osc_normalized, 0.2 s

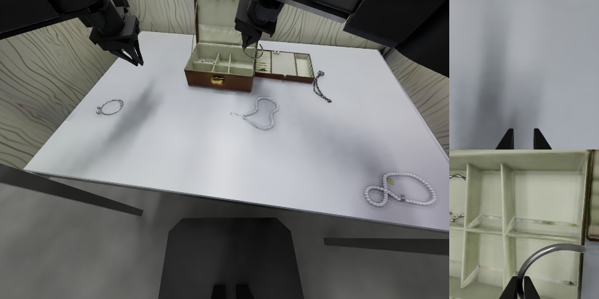R 721 -39 130, 41 21 -89, -11 -96 -27, 4. L 652 270 118, 21 -8 -97, 0 -100 9, 13. Base. Camera 218 25 361, 50 0 -86, 0 -100 0

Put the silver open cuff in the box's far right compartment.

[0.091, 0.053, 0.019, -0.025, -0.024, -0.002, 1.00, -0.108, 0.141, -0.009, 0.033, 0.033, 0.023, 0.75, 0.000, 0.000, 0.000]
